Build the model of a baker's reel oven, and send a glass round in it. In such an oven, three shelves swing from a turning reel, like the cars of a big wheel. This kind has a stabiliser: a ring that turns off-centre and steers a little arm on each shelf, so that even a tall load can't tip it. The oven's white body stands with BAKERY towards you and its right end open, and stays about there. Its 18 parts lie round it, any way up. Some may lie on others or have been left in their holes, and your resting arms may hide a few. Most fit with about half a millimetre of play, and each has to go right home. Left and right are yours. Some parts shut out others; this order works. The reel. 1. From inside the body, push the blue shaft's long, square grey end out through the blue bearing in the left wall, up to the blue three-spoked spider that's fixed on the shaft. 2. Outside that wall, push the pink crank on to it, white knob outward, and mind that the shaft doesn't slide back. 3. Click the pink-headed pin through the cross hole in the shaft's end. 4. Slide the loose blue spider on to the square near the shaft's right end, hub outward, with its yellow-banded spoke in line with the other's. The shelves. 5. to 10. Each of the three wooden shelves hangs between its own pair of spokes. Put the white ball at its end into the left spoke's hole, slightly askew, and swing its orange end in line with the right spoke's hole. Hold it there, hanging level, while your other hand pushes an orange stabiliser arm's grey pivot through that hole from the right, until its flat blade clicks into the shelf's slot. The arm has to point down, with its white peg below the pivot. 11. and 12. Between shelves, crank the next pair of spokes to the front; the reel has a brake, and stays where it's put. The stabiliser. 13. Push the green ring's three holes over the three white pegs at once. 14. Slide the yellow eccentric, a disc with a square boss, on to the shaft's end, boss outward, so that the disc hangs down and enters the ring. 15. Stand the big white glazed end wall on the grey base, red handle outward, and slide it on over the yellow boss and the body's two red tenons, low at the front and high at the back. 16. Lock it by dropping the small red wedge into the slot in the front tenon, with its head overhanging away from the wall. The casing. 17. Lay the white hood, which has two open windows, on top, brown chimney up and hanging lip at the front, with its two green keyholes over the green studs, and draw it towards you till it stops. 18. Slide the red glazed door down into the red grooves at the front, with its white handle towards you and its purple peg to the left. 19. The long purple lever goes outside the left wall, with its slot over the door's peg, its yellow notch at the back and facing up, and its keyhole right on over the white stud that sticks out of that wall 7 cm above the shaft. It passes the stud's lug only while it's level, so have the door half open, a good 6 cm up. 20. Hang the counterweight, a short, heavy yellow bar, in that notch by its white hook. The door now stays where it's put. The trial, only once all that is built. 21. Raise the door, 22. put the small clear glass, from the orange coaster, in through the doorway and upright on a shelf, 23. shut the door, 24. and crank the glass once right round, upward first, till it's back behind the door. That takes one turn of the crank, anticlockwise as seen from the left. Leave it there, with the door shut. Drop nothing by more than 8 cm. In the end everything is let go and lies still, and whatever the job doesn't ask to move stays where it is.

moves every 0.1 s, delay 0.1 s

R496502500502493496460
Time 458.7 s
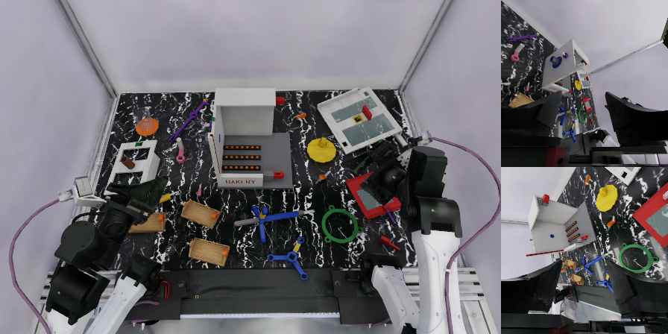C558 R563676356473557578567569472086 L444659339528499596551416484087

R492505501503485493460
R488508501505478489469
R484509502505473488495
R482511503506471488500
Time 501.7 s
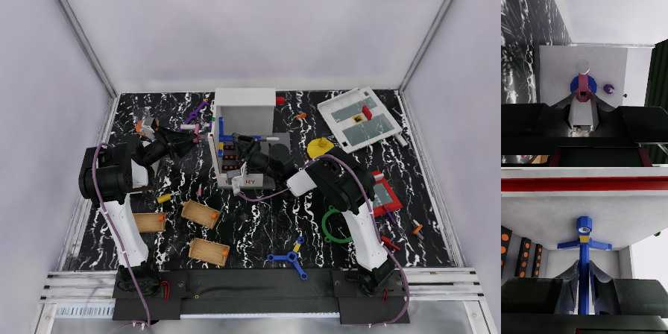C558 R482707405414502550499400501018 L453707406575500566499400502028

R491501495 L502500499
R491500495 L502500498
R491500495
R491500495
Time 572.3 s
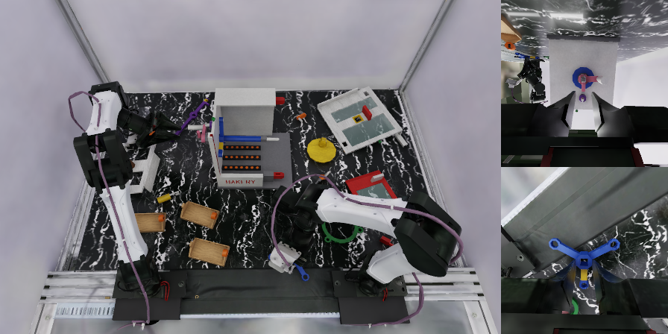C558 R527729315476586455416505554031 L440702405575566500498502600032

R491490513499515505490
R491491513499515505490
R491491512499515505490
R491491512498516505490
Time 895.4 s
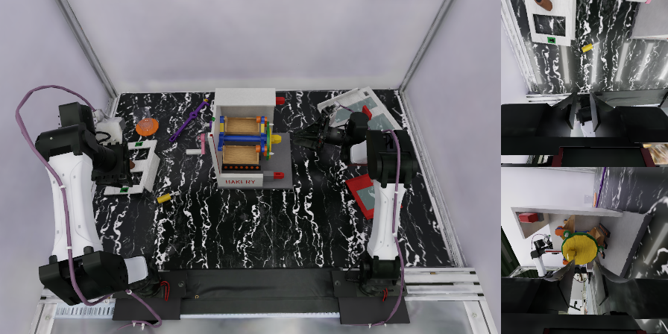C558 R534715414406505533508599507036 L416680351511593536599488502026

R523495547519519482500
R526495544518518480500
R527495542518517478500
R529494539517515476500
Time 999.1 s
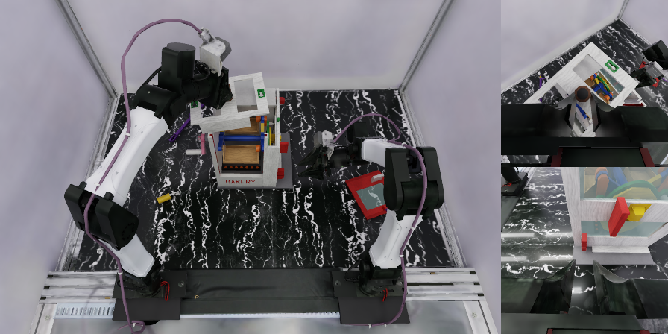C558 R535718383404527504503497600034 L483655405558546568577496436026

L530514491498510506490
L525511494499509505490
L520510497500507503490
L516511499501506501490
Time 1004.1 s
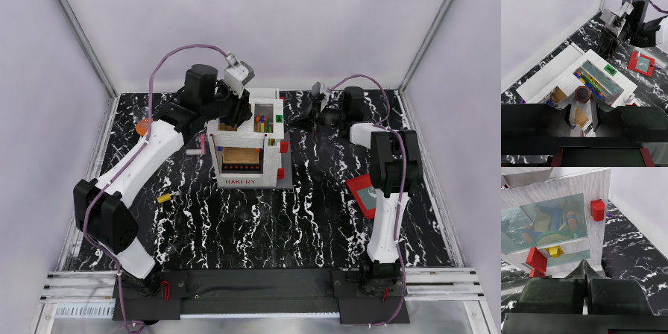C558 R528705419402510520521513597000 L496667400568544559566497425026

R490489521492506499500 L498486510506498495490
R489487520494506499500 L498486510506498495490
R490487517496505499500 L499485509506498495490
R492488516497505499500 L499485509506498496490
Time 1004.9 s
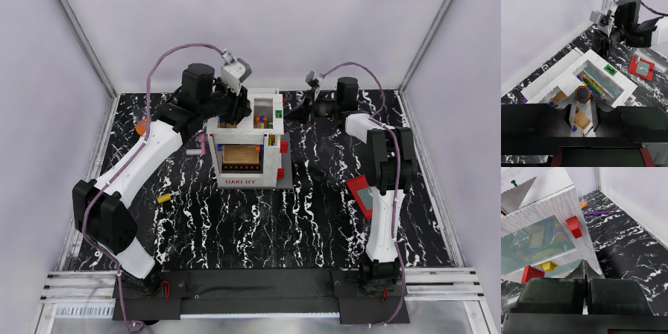C558 R525703425404515523526526593000 L495665401569539561567498426026

R494490510501503500500 L500497501
R495491509502503500500
R496491509503502500500
R496491509504502500500
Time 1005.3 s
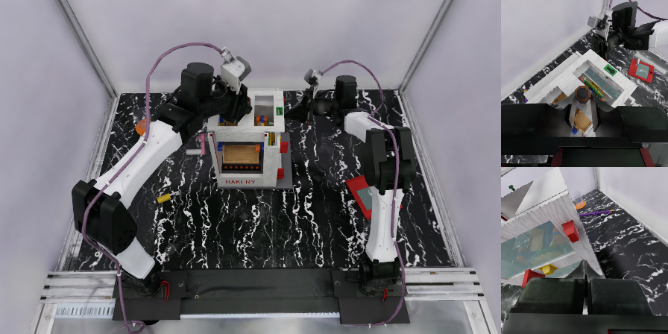C558 R524703426404516524528530591000 L495663402569537562567498426026

R496490509505502499500
R497490508505502499500
R498491506504501500500
R499494504
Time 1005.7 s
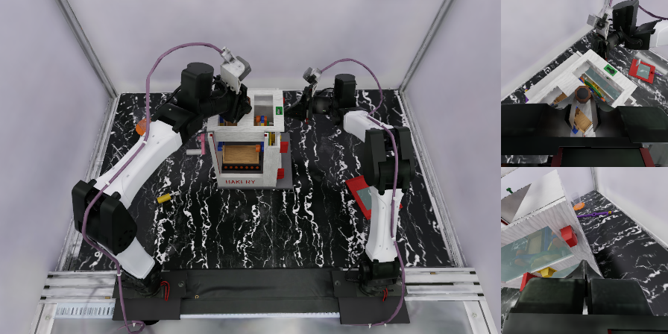C558 R523701427405516525529528591000 L495663402569538562568498426026

R500496502
R501497501
hold
hold
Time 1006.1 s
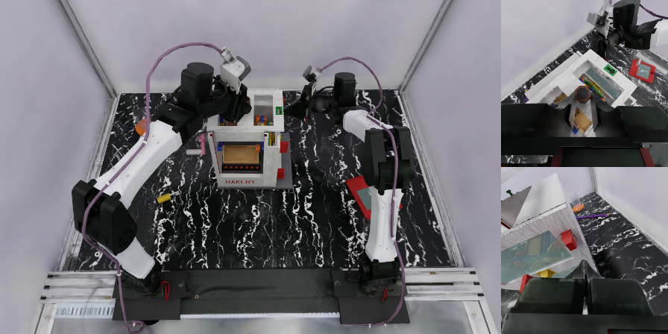C558 R523700428405515526529527592000 L495663402568538562568499427026

hold
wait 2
R496501499
R491501498
R487500497500498499500
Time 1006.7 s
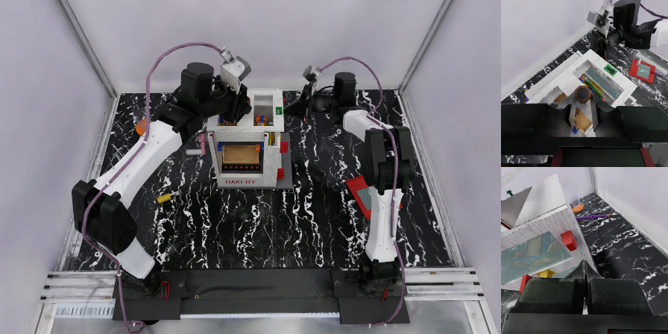C558 R523700428405515526529526592000 L495663402568538562568498427026

R485501495
R488501496
R491502496499498500500
R493501496
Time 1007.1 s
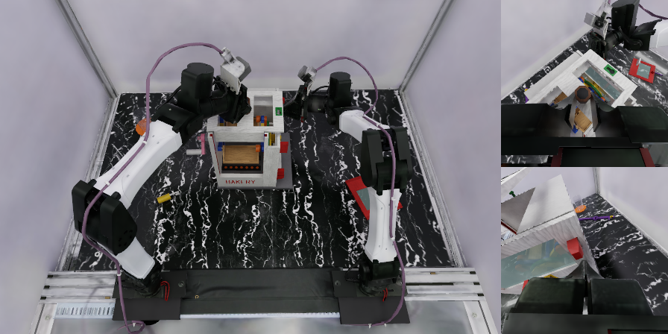C558 R519700427404515524527526593000 L495664402568538562568498427026

R493501496
R490501495499497500500
R487501494499497500500
R487501494499497500500
R488501494499497500500
R489501494499497500500
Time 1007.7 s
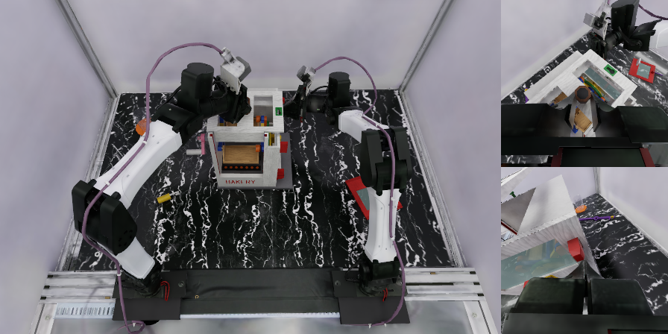C558 R519700427404515524527526593000 L495664402568538562568498427026

R489501494499497500500
R489501494499497500500
R489501494499497500500
R490501495
R490501495
R490501495
R491501495
R491501495
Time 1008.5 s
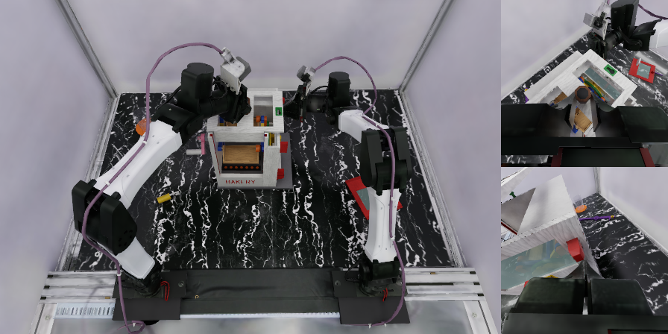C558 R519700427404515524527526593000 L495664402568538562568498427026

R491501495
R491501495
R491501495
R491501495
R491501495
R491501495
R491501495
R491501495 L499502500
R491501495 L499505500
R491501495 L499509500
R491501495 L499510499
R491501495 L500511500
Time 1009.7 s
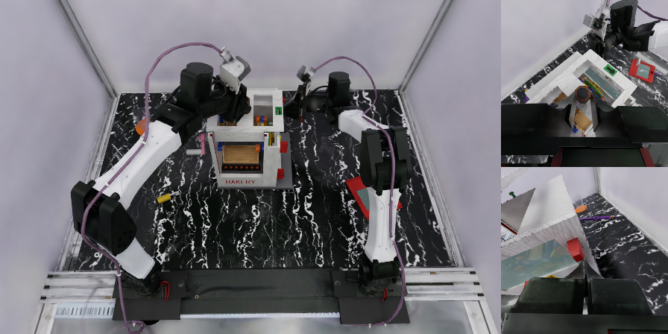C558 R519700427404515524527526593000 L495663402568538562568499427026

R491501495 L500511501
R491501495 L501509502
R491501495 L501510502
R491501495 L501510502
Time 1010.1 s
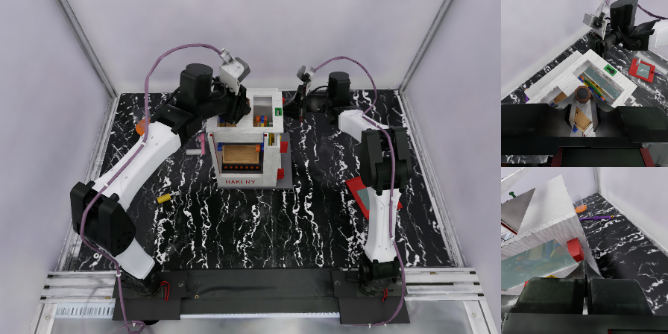C558 R519700427404515524527526593000 L495663401568538562568498427026

R491501495 L500509501
R491501495 L500505501
R491501495
R491501495
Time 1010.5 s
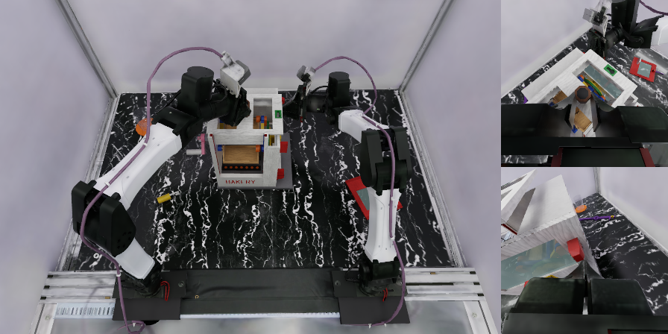C558 R519700427404515524527526593000 L495666401568538562568498427026

R491501495
R491501495
R491501495
R491501495
R491501495
R491501495
R491501495
R491501495
R491501495 L500502501
R491501495 L500503502
R491501495 L500504502
R491501495 L500505502500500500490
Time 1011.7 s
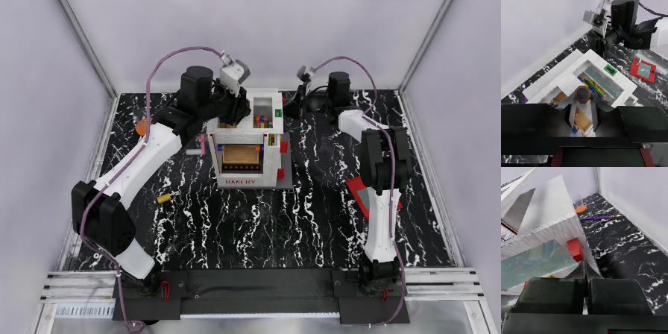C558 R519700427404515524527526593000 L495665402569537562568498426026

R491501495 L501506501
R491501495 L501507501
R491501495 L501506501
R491501495 L501505502
R491501495 L501506501
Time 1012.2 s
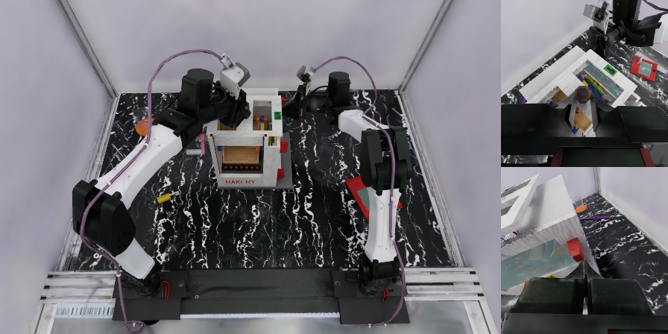C558 R519700427404515524527526593000 L495668402568538562568498426026

R491501495 L500507501
R491501495 L500507500500499501490
R491501495 L500506500
R491501495 L499505500
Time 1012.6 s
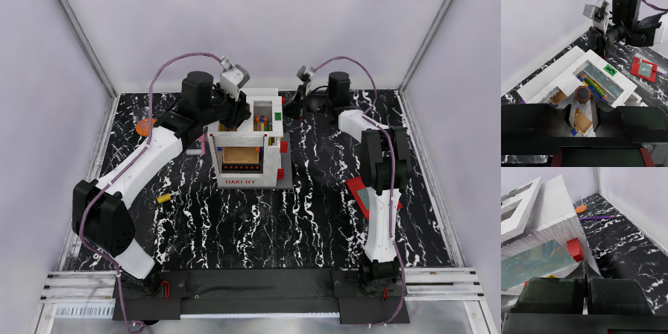C558 R519700427404515524527526593000 L495669402569537562568498426026

R491501495 L500505500
R491501495 L500505500
R491501495 L499505500
R491501495 L499505500
R491501495 L499505500
R491501495 L499505500
R491501495 L499505500
R491501495 L499504501
R491501495 L499504501
R491501495 L499504501
R491501495 L498503501
R491501495 L499503501
R491501495 L499503500
R491501495 L500503500
R491501495 L499503500
R491501495 L499502500
R491501495 L500502500
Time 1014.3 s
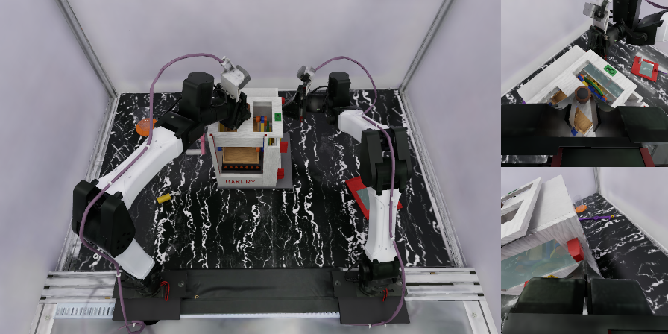C558 R519700427404515524527526593000 L495669402569537562568499426026

R491501495 L500502500
R491501495 L500502500
R491501495 L500502500
R491501495 L500502499
R491501495 L500502499
R491501495
R491501495 L500505499
R491501495 L499508499498500501490
R491501495 L499511499497500501490
R491501495 L498513499496500502490
R491501495 L499511499496500501490
R491501495 L500509498497500501490
R491501495 L500509498497500501490
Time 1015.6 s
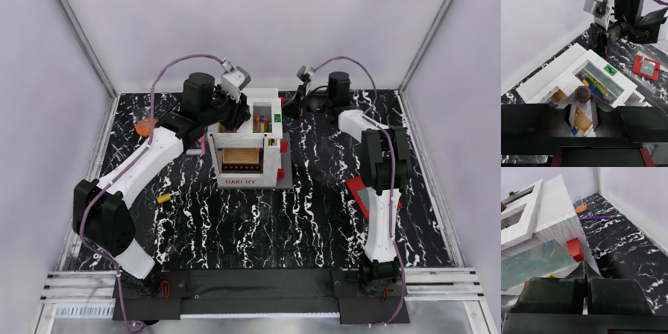C558 R519700427404515524527526593000 L495670402568539562568499427026

R491501495 L500509498497500501490
R491501495 L499509499497500501490
R491501495 L499509499497500501490
R491501495 L499509499497500501490
R491501495 L500509498
R491501495 L500509498
R491501495 L500508498
R491501495 L499508499
R491501495 L500508499
R491501495 L500508498
R491501495 L499508499
R491501495 L499508499
R491501495 L500508499
R491501495 L500507499
R491501495 L499508499
R491501495 L500507499
R491501495 L500507499
R491501495 L500503499499500500490
R491501495 L501499500500501499490
R491501495 L501500497
R491501495 L501501495499501499490
R491501495 L502502494498501499490
R491501495 L503502492
R491501495 L502503491498502500490
R491501495 L501503490497502500490
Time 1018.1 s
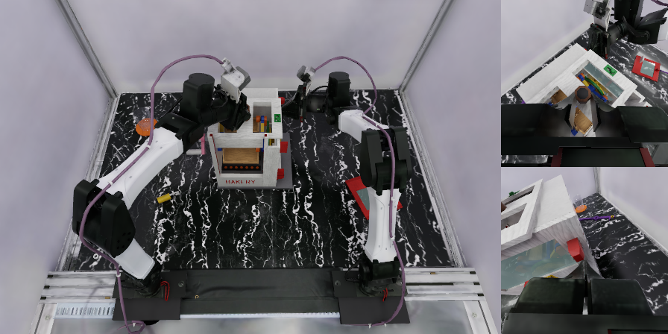C558 R519700427404515524527526593000 L495670402568538563568499427026

R491501495 L501503490497502500490
R491501495 L502503488497502500490
R491501495 L502503488497502500490
R491501495 L502503488496503500490
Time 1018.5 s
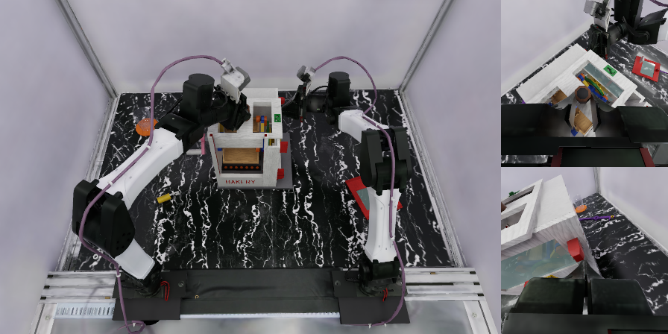C558 R519700427404515524527526593000 L495670402568537563568499427026

R491501495 L502503488496503500490
R491501495 L502503488496503501490
R491501495 L502503488496503501490
R491501495 L502503488496503501490
R491501495 L502502489497503500490
R491501495 L502502489497503500490
R491501495 L502502490497502500490
R491501495 L503502491497502500490
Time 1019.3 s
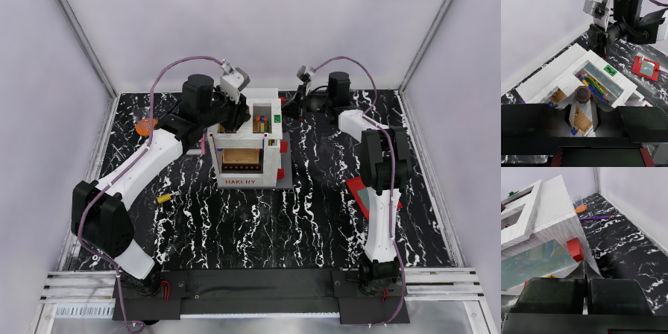C558 R519700427404515524527526593000 L494670401568537563568499427026

R491501495 L503502491497502500490
R491501495 L503502491497502500490
R491501495 L502502491497502500490
R491501495 L502502492497502500490
R491501495 L503502491497502500490
R491501495 L503502491497502500490
R491501495 L503502492497502500490
R491501495 L503502491497502500490
R491501495 L503502491497502500490
R491501495 L502501494498501500490
R491501495 L502500497499501500490
R491501495 L502499500500500499490
R491501495 L502499502
R491501495 L502499501
R491501495
R491501495
R491501495
R491501495
R491501495
R491501495
R491501495
R491501495
R491501495
R491501495
R491501495
R491501495
R491501495
R491501495
R491501495
R491501495
R491501495 L501499501
R491501495 L502499501
R491501495
R491501495
R491501495
R491501495
R491501495
R491501495
R491501495
R491501495
R491501495
R491501495
R491501495
R491501495
R491501495
R491501495
R491501495
R491501495
R491501495
R491501495
R491501495 L501499499500501499490
R491501495 L501500497
R491501495 L501501495499501499490
R491501495 L502501494
R491501495 L503502492498502499490
R491501495 L503502491498502499490
R491501495 L502502490498503499490
R491501495 L503502488497503499490
R491501495 L504503487497503499490
R491501495 L504503487497503499490
R491501495 L504502487498503499490
R491501495 L504502487498503499490
R491501495 L503501488498503499490
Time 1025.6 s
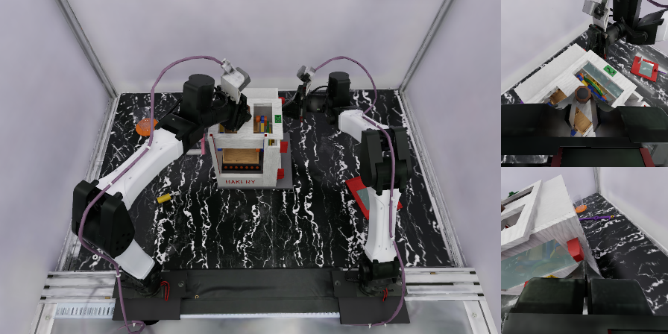C558 R519700427404515524527526592000 L495670401569537562568498427026

R491501495 L503502488498503499490
R491501495 L503502488498503499490
R491501495 L503501489498503499490
R491501495 L503501489498503499490
R491501495 L503501489498503499490
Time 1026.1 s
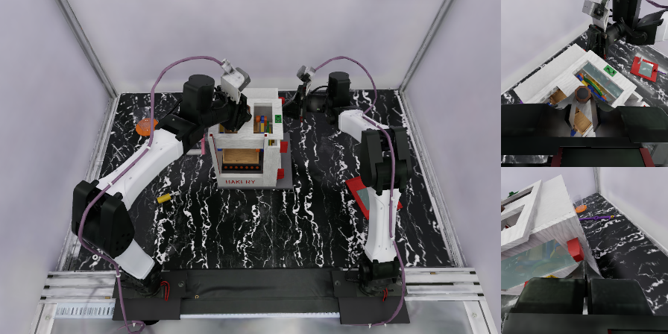C558 R519700427404515524527526592000 L495670401569537562568498427026

R491501495 L503501489498503499490
R491501495 L502501489498503499490
R491501495 L502502489498503500490
R491501495 L503501489498503500490
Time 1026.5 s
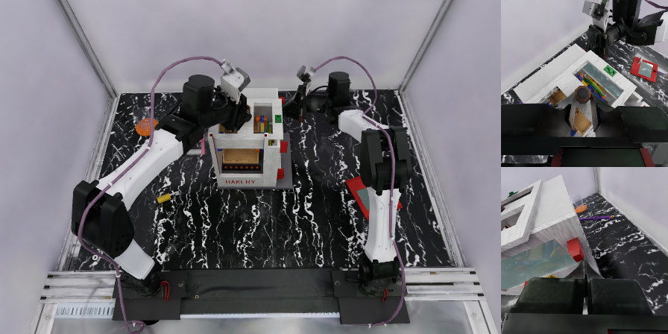C558 R519700427404515524527526592000 L495670401569537563568498427026

R491501495 L502501489498503500490
R491501495 L502502489498503500490
R491501495 L501501492
R491501495 L501500494499502500490
R491501495 L500499497500501500490
R491501495 L499499500
R491501495 L498498502500500499490
R491501495 L498499502
R491501495 L498499501
R491501495 L498499501
R491501495 L498500501
R491501495 L498500501
R491501495 L498500501
R491501495 L498500501
R491501495 L498500500
R491501495
R491501495
R491501495
R491501495
R491501495
R491501495
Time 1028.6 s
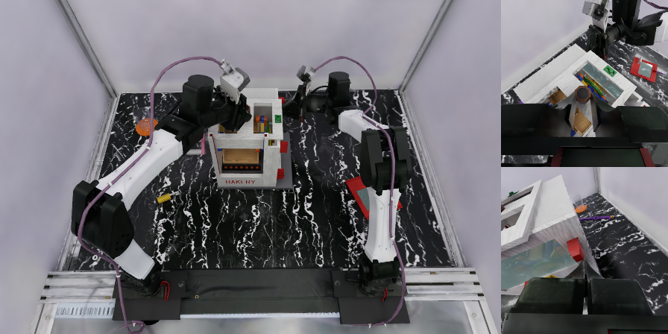C558 R519700427404515524527526592000 L495670401569536562568497427026

R491501495
R491501495
R491501495
R491501495
R491501495 L499499500
R491501495 L500500498
R491501495 L500501496499500499490
R491501495 L502501494
R491501495 L502501493499501500490
R491501495 L502501493
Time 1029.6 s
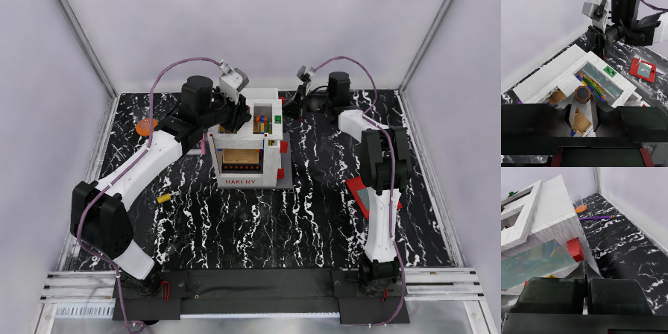C558 R519700427404515524527526592000 L495670401570535562567497426027

R491501495 L501501493498501500490
R491501495 L502501492
R491501495 L503502491
R491501495 L503502492
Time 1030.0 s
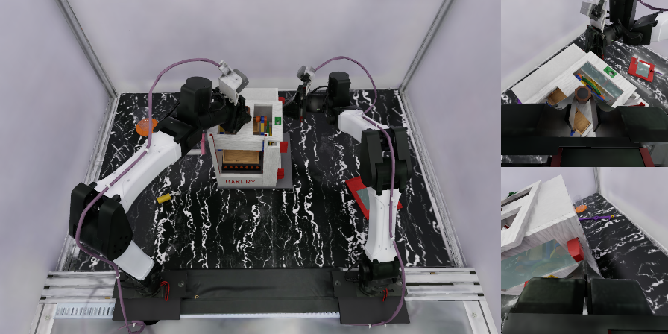C558 R519700427404515524527526592000 L495670400571535562567496426027

R491501495 L503502493
R491501495 L503502494
R491501495 L503502494
R491501495 L503502494
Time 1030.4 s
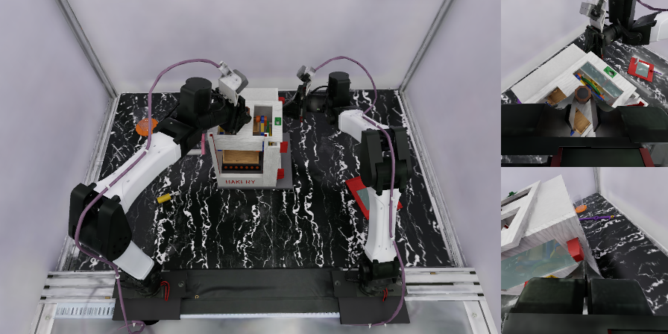C558 R519700427404515524527526592000 L495670400571535562567496426027

R491501495 L503502494
R491501495 L503502494
R491501495 L503502494
R491501495 L502502494
R491501495 L502502495
R491501495 L502501495
R491501495 L502502495
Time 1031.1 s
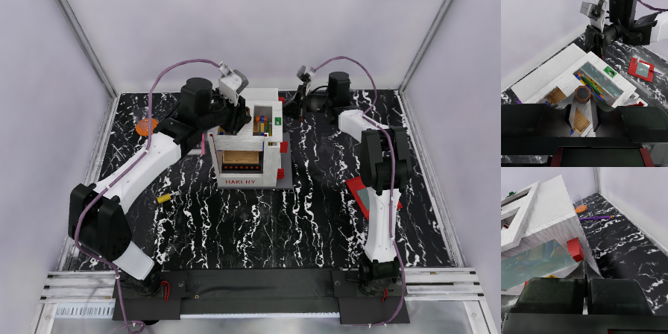C558 R519700427404515524527526592000 L495670399570535562567496426027

R491501495 L502502495
R491501495 L502502495
R491501495 L502502495
R491501495 L502502495
R491501495 L502502495
R491501495 L502502495
R491501495 L500503493498499501490
R491501495 L498504492497495501490
R491501495 L504502488498500501490
R491501495 L509501486498505500490
R491501495 L510500486498508499490
R491501495 L509501485498511500490
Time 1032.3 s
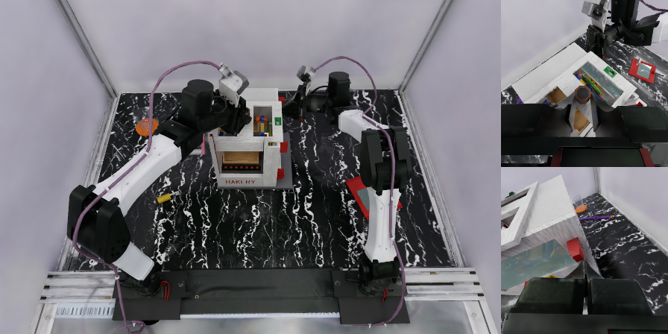C558 R519700427404515524527526592000 L495670399568535564569496428027

R491501495 L508503485497514501490
R491501495 L505503487497511501490
R491501495 L503504489497509501490
R491501495 L501504491496507501490
R491501495 L500505492496506501490
R491501495 L502503491497506501490
R491501495 L504502490497506501490
R491501495 L504502490497506500490
R491501495 L504502490497506500490
R491501495 L504502490497506501490
R491501495 L504502490497506501490
R491501495 L504502490497506501490
R491501495 L504502490497506500490
R491501495 L504502490497506501490
R491501495 L504502490497506501490
R491501495 L504502490497506500490
R491501495 L504502490497506500490
R491501495 L504502490497506501490
R491501495 L504502490497506501490
R491501495 L504502490497506501490
R498501496 L502501495498503500490
R503501496 L500500498500501500490
R507501497 L499499501500499500490
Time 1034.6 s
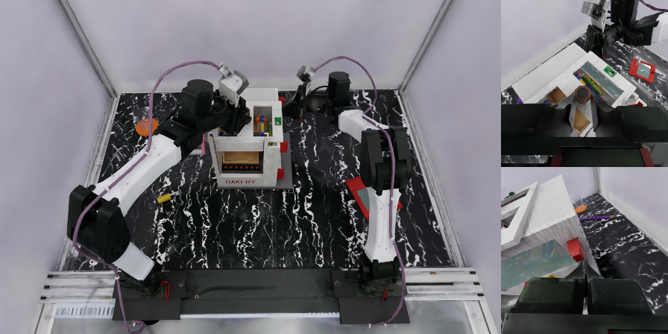C558 R519700427404515524527527592000 L495670399569535564569496428027

R509501497500499500500 L499499501500500500524
R512500497 L499499500500500500524
R515500498 L500500500500500500523
R500500500500500500500 L500500500500500500500
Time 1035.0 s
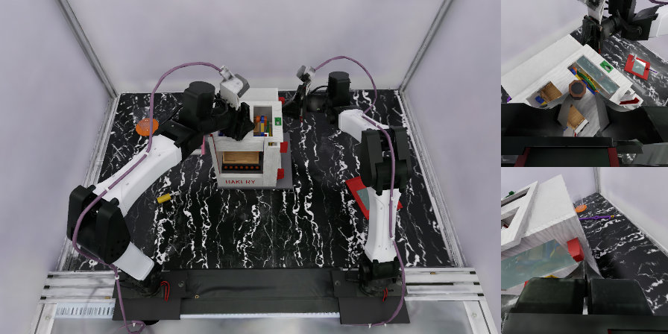C558 R519700427404516524527526593000 L496673396570539560568490428049

L500500500500500500500
hold
hold
hold
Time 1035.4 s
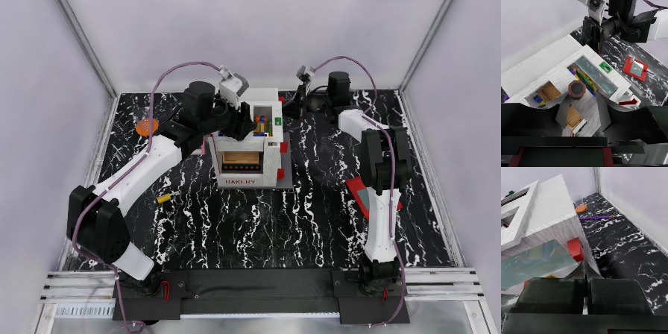C558 R519700427404516524527526593000 L496673396569539561569488429051

hold
R509502496500498500500 L497500499500502503500
R517504491499495500500 L495500498498502504500
R530507495500498498535 L493497497497502504500
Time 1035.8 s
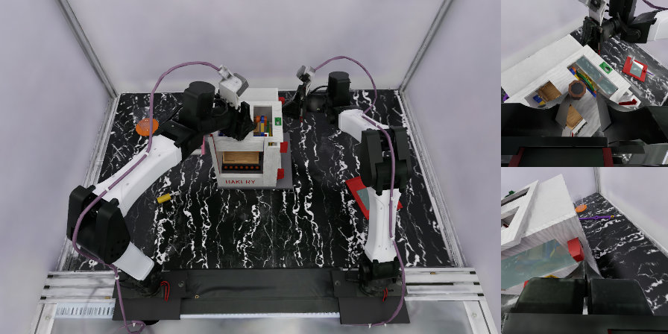C558 R519700427404516523527526593000 L496673396569539561569487429051

R544511499501502496535 L491494497496502505500
R547510504502504496529 L491493498497502504500
R548512510505510490500 L493486500500503504500
R549515514507514485500 L493479505504503504500
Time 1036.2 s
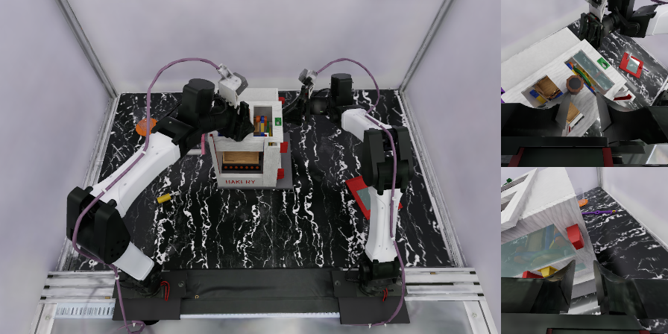C558 R523703426404519522526525593034 L495673393569544557569483429051

R548518514509517480500 L488471508508504504492
R550518513510518477500 L483466514513504504492
R555516507511517474500 L472460522520504503494
R559515502510516472500 L462453527527504502500
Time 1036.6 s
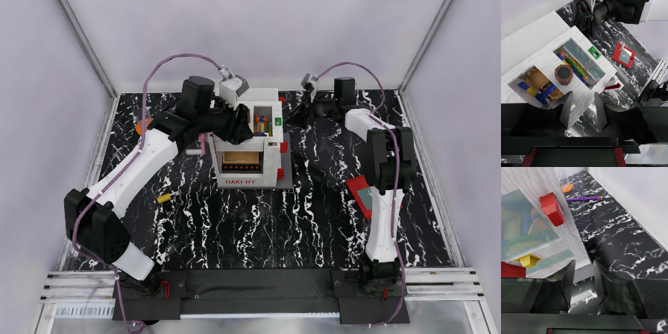C558 R529710429411531532538514592034 L494673387572552547565476428043

R562515497509513470500 L450450530531503503500
R554510497507511477500 L458449531533501503500
R554512494505509477500 L459443529537502503500
R547509493503508482500 L471444528537503502500
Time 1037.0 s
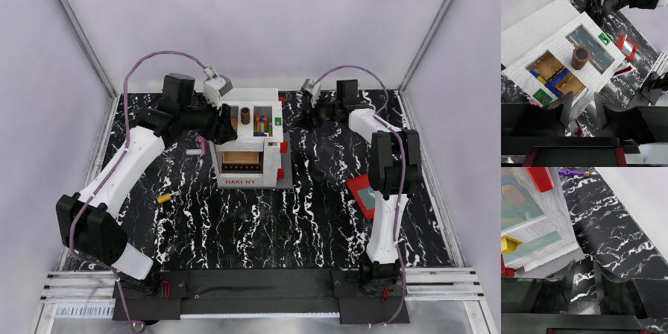C558 R537714429422547541546497589034 L484673386572554544563476427043

R551511489503507479500 L463447529540504504500
R555510486503506477500 L453449531543504507500
R551506487503505480500 L458450532542503507500
R553505484503504478500 L455453532546506511500
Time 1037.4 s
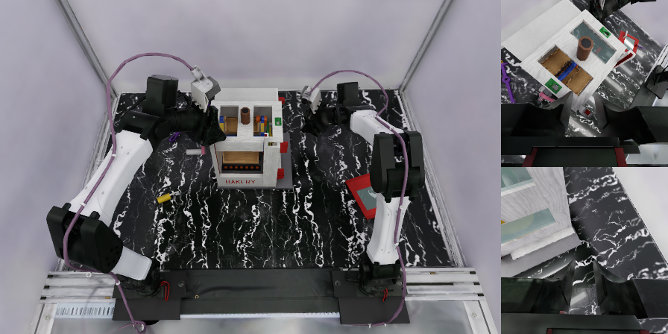C558 R543718426432559544546487588034 L476671385573552544560481422043

R555507482502504476500 L452457534550508514500
R549506482501504480500 L455459536547505513500
R551506480500503479500 L448467542549503517500
R544502485500503485500 L455465547546498517500
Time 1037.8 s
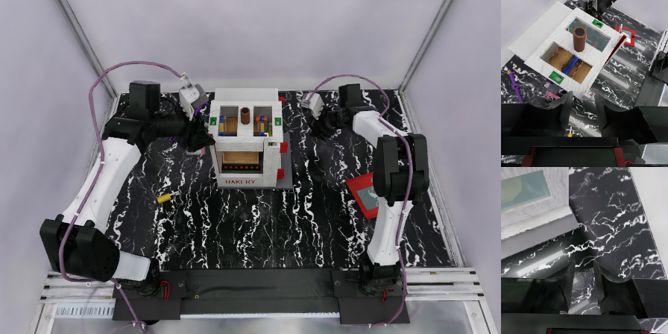C558 R550720423443569545542477588034 L470671382579547540549491414044

R548504480499502482500 L449472549549500520500
R542502484499502486500 L458467549546498518500
R547503477498501482500 L458476546547503520500
R552503473498499479500 L459480545549506522500
